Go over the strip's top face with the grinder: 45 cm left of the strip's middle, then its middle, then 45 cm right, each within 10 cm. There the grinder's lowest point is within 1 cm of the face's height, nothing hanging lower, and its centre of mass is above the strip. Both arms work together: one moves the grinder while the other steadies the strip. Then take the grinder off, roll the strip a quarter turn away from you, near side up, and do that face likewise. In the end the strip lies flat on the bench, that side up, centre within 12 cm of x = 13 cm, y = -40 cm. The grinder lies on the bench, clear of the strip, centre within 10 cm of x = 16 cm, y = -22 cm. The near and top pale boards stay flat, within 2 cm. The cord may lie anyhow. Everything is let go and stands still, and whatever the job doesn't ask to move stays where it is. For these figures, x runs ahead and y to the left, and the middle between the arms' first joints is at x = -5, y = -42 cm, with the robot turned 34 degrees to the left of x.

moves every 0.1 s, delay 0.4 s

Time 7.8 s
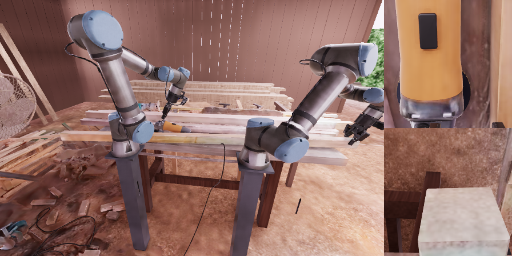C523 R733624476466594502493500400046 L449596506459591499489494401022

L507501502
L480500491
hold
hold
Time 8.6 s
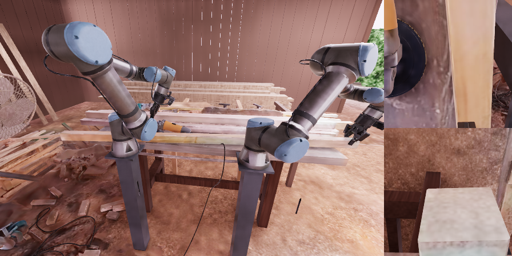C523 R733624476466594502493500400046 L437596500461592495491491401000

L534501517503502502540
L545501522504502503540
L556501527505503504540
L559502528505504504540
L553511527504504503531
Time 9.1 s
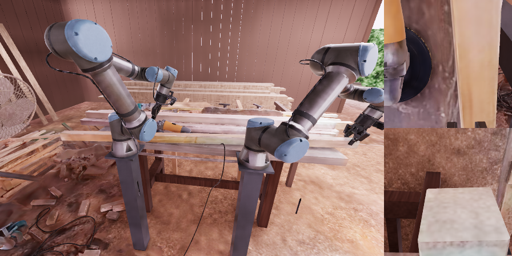C523 R733624476466594502493500400046 L442596502460592497489492401029

L545520524504503503518
L525525515502501502505
L512525508
L501515502
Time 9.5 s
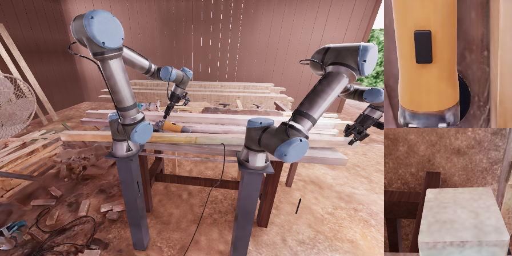C523 R733624476466594502493500400046 L463597512456590505485498401082

L500507500
hold
hold
L496508500
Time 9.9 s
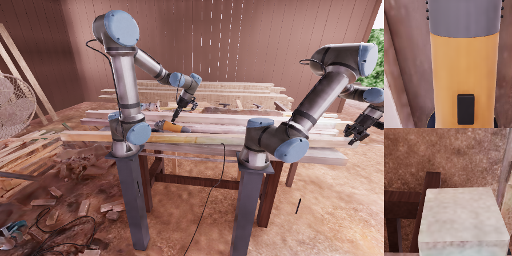C523 R733624476466594502493500400046 L470606516455589507484500401087

L493516500
L488527501
L485532502
L486528502
L489521501
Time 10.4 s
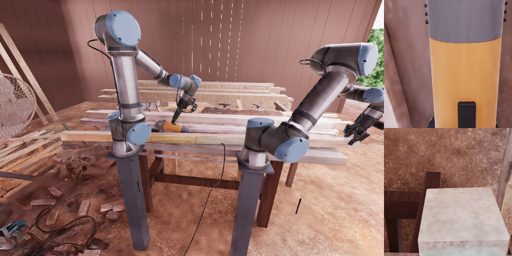C523 R733624476466594502493500400046 L469608516455589507484500401087

L494511500
L497505500
L500501500500501500460
L500500500500501500460
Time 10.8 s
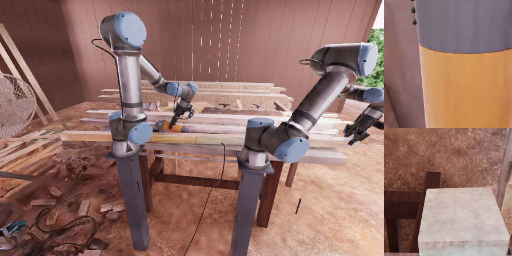C523 R733624476466594502493500400046 L464618517455589507484500401087

L500500500500500500460
L500500500500500500460
L500500500500500500460
L500500501500500500460
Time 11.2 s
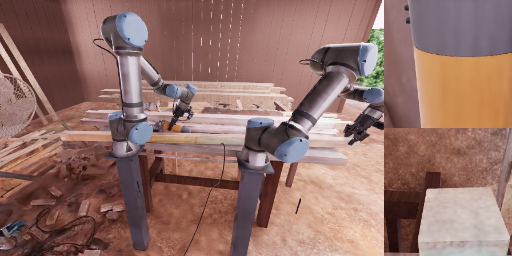C523 R733624476466594502493500400046 L463619517455589507483500401067

L500500501500500500460
hold
hold
hold
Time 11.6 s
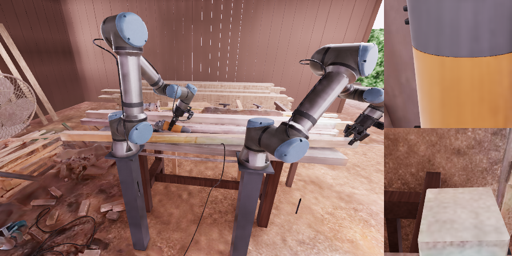C523 R733624476466594502493500400046 L463619517455589507483499401062

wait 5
L500493501
L500485501
L500470501
L501460501
L493452496500500499490
L486451490499499498490
L468465477497497497490
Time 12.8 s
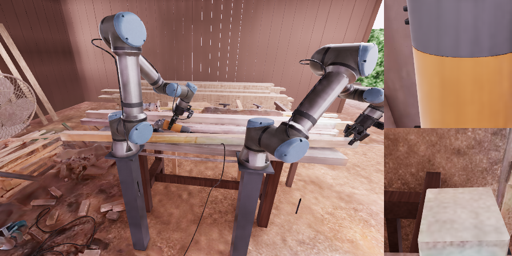C523 R733624476466594502493500400046 L463615517455589507483499401062

L458479470496496496490
L447492463494496496490
L447494464494496495490
L443499468494496496490
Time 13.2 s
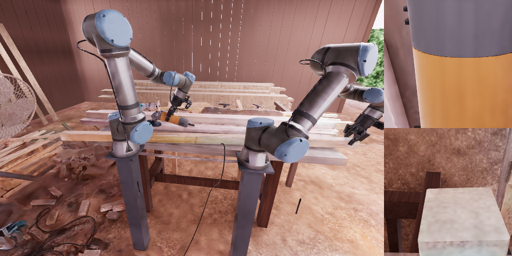C523 R733624476466594502493500400046 L458598513456590505485498401062

L441502474496496497490
L445505485497498499490
L451507492
L465506498499500501490
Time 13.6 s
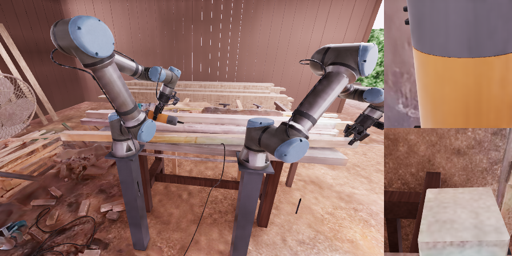C523 R733624476466594502493500400046 L438596500461592495490490401062

L474505499
L488502501
L495501500
L500499501
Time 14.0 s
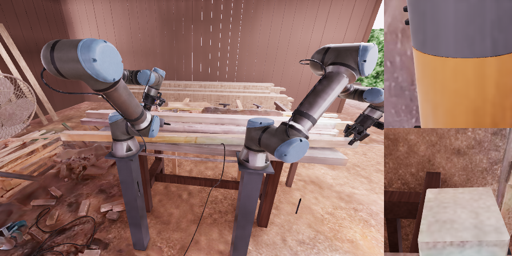C523 R733624476466594502493500400046 L419599496462592492492488401062

hold
hold
hold
hold
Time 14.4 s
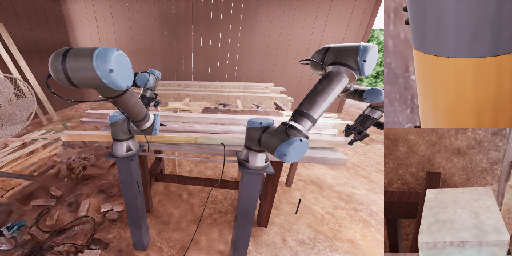C523 R733624476466594502493500400046 L416599496462592491492487401062

L501504500
L503510500500501500490
L503514499
L502514499
L501509499
L501504499
L505501499
L509501499
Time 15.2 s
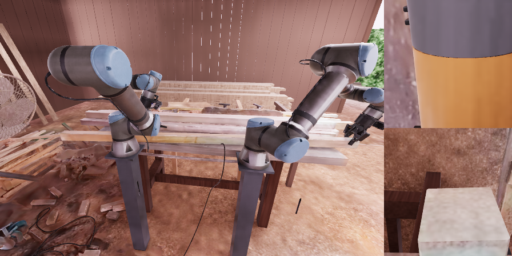C523 R733624476466594502493500400046 L417603496461592492491488401062

L520501499
L528500499
L541500498501500498490
L547500498
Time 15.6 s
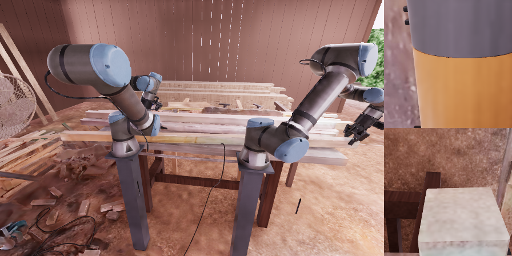C523 R733624476466594502493500400046 L418604496461592492491487401062

L551500498502500497490
L550499498502500497490
L550499498503499496490
L551499498503499496490
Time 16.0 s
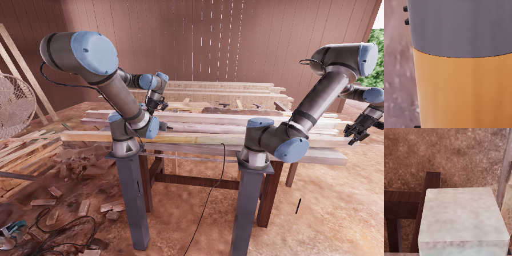C523 R733624476466594502493500400046 L432604495463593493491489401062

L551500497503499496490
L551500497503499496490
L550500497503499497490
L550500498503499497490
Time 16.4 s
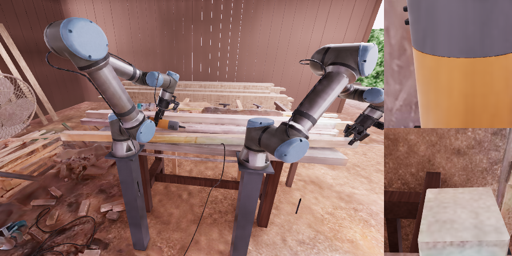C523 R733624476466594502493500400046 L450603495467594496491492401062

L550500497502499498490
L551501497502499499490
L551501497
L550501497501499500490
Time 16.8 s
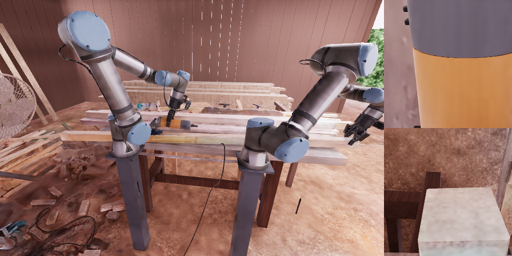C523 R733624476466594502493500400046 L469603493471596499492497400062

L550500497
L550501496
L550501496500499500490
L549501496
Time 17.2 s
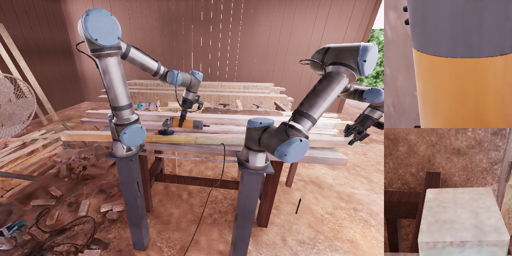C523 R733624476466594502493500400046 L487603493472596501492499400062

L550501496
L550501497
L550501497
L549501497
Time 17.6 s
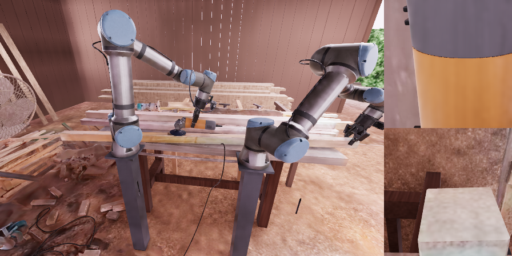C523 R733624476466594502493500400046 L506603491472596502494500400062

L550501496
L550501496
L550501496499499499490
L549501496
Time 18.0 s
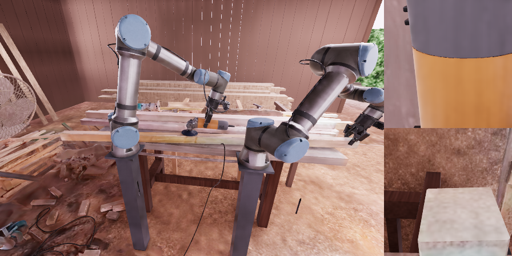C523 R733624476466594502493500400046 L525603490472596502494500400062

L549500496500500498490
L550500496
L550500496500500498490
L550500497499499498490
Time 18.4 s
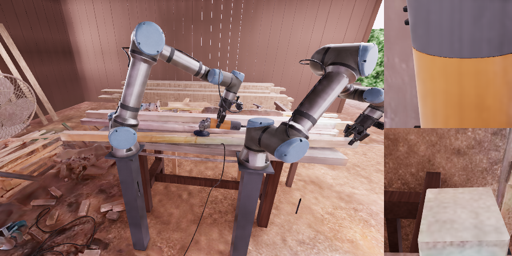C523 R733624476466594502493500400046 L543603489473596501494499400062

L549500497499499496490
L550499497499500496490
L550498496499500495490
L550496496499500495490
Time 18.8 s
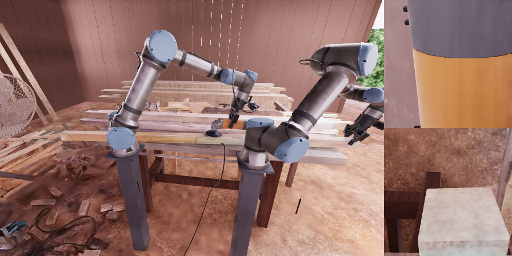C523 R733624476466594502493500400046 L562603488475597501494500400062

L549495496500500494490
L550494496500500494490
L550493496499500493490
L550492496499500493490
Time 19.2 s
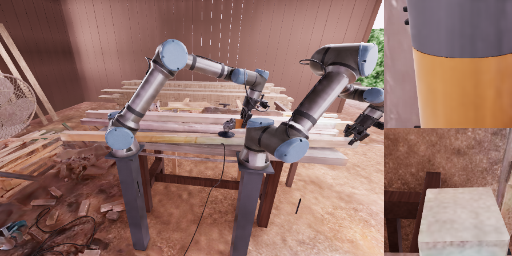C523 R733624476466594502493500400046 L580602487481598500494499400062

L550491496499500492490
L551491495500500491490
L551490496499500490490
L551489496499500490490
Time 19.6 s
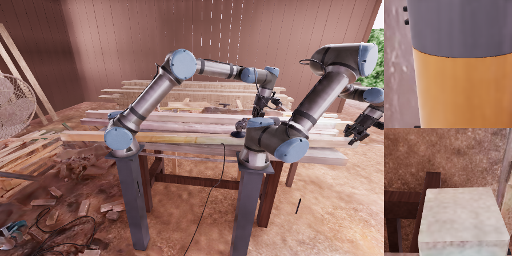C523 R733624476466594502493500400046 L599599486490599500494499400062

L548489496499499490490
L544490496499499490490
L536492496499500491490
L532493497499500492490
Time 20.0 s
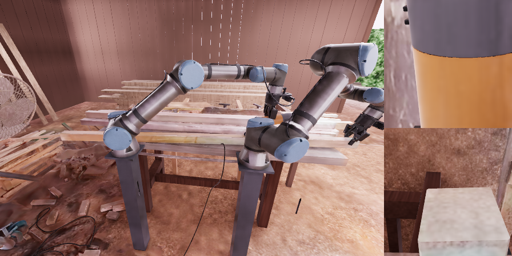C523 R733624476466594502493500400046 L618595485502600499493500400062

L522495497500500494490
L516496498500500496490
L507498499
L503499499
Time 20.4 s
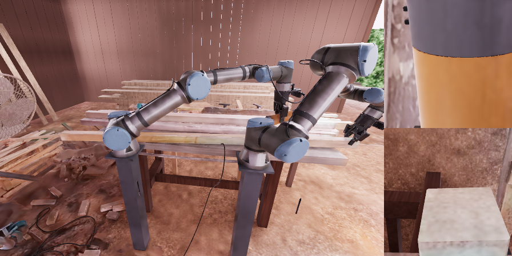C523 R733624476466594502493500400046 L632592484513599499494500400062

hold
L501499498
L501496499
L501497499
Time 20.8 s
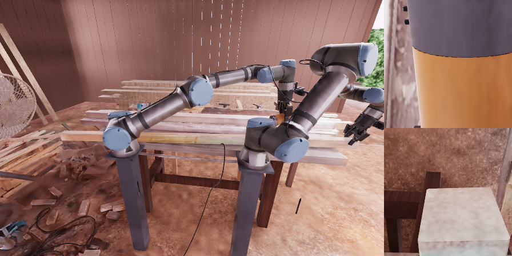C523 R733624476466594502493500400046 L636591483516599499494500400062

hold
hold
L501497500
L500497500
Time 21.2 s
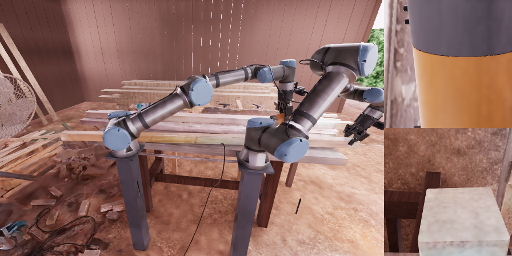C523 R733624476466594502493500400046 L636591483517599499494500400062

L500498500
hold
hold
L500502500
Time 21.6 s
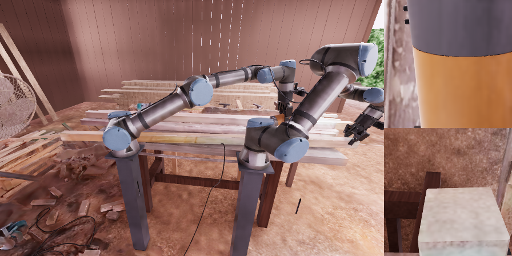C523 R733624476466594502493500400046 L636591483517599499494500400062

L500502500
L494495502500500502490
L488488504500500503490
L472477509500500506490
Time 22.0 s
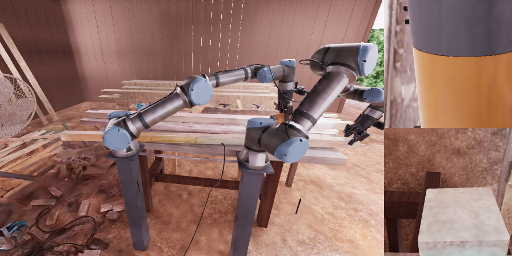C523 R733624476466594502493500400046 L636590483517599499494500400062

L460469513500500508490
L442478515501500510490
L433492515501500510490
R500499500 L426503514501500511490
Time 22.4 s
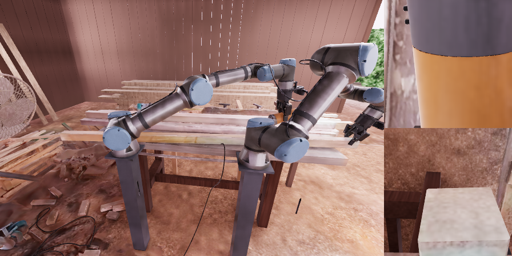C523 R733624476466594502493500400046 L632588484513599498494499400062

R500497499498501500490 L428503515501500510490
R500495496495501500490 L428506515501500510490
R499493493491501500490 L427506515501500510490
R499493489488501500490 L428506514501500510490
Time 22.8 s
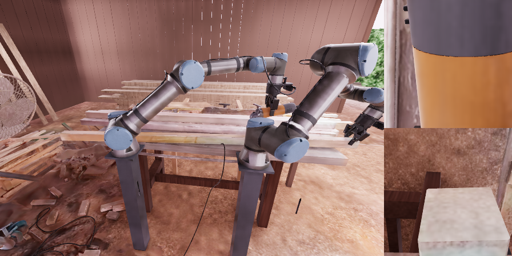C523 R733624476466594502493500400046 L609584490499600499494499400062

R498493486485501501490 L427507514501500510490
R497494482483502501490 L427506513500500508490
R497496480481502501490 L427505512500500508490
R496497477479503502490 L426503510500500506490
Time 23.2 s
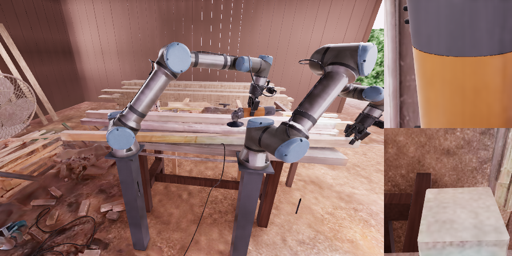C523 R733622473466594494491490401046 L582587495486599500494499400062

R496497477477503502490 L426503509501500505490
R496497476476503503490 L425501507
R496497477476502502490 L427501505
R496498478477502503490 L426500504500501501490
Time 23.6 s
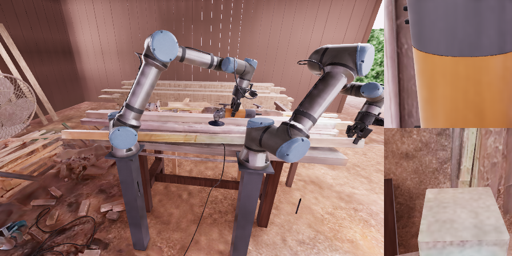C523 R732619466464589473489467406046 L555589500475597500494499400062

R496499478477502503490 L426501504
R497500481478503503490 L426500504
R497500483479502503490 L426501504
R498503487481502503490 L431500504
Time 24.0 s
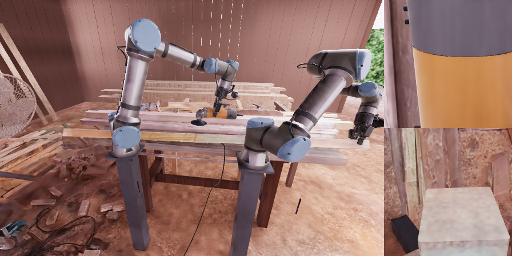C523 R731618457460576449488440421046 L528590502473596501494499400062

R498505489482501503490 L435501504
R498508494485501503490 L453500503500501501490
R499509498487500503490 L466501502
R499509500492500502490 L485500501
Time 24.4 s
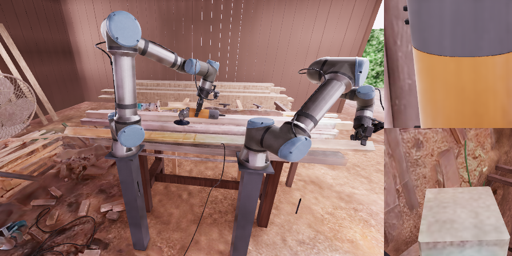C523 R730617451456558432488421440046 L501591504473596501493499400062

R499508500495500502490 L492500500
R499504499
R499503500
R499502501499500500540
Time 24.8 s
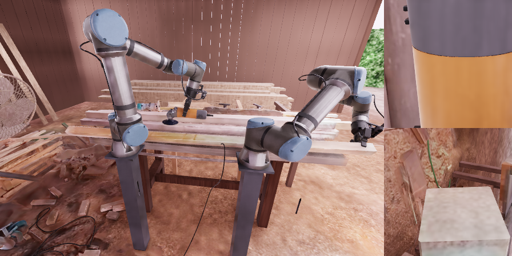C523 R730620450454545424490412454046 L487591505472596501493499400062

R499503502499500500540
R499504503499500500540
R499504503500500501536
R499503503500500501524
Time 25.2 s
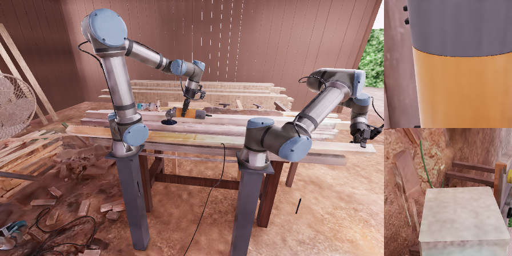C523 R730620450453544423491411455046 L487591505472596501493499400062

R500503502500500501512
R500502507503500501500
R501502512507500501500
R501499517513499500500
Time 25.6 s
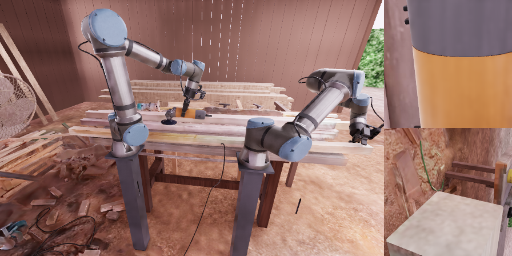C523 R730621451453544423490411455088 L486591505472596501492499400062

R502497519517499499500
R500494513522499498500
R500494506524500497500
R499493498526500496500
